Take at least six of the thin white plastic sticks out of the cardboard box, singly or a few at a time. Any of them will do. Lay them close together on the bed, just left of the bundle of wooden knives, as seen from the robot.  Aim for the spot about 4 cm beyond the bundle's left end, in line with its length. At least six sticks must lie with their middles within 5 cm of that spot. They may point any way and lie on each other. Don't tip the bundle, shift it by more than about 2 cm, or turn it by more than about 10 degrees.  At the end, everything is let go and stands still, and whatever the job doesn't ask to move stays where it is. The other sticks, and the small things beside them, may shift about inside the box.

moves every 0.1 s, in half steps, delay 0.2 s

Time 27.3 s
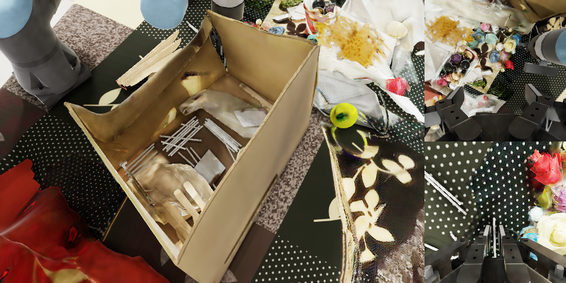C563 R509653395500600500600500493012 L544575414501600497401500488085

R500500500500500500488
hold
hold
hold
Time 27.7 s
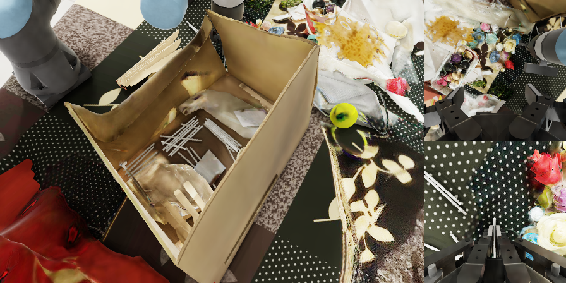C563 R509653395500600500600500493003 L544575414501600497401500488085

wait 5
R500496506
R499492513
R488484529
R476478544
R453472555500476500497
R428472563500452500497
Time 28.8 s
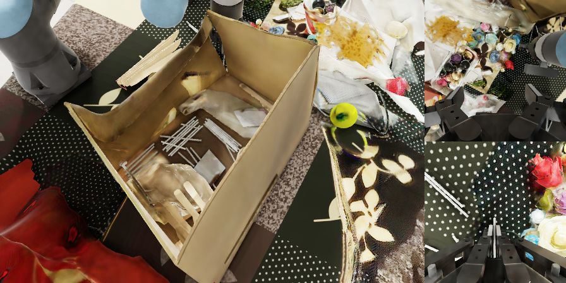C563 R509652397500600500600500493003 L544575414501600497401500488085

R414476566500426500497
R409482568500406500497
R409490570500396500497
R410496572500392500497
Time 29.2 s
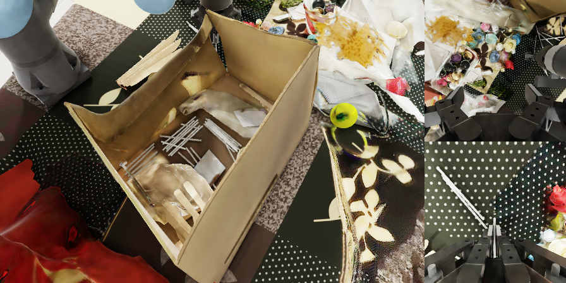C563 R500649405500600500599500514003 L544575414501600497401500488085

R419500568500406500497
R428502563502422499497
R444502550502446499497
R457502538502468499497
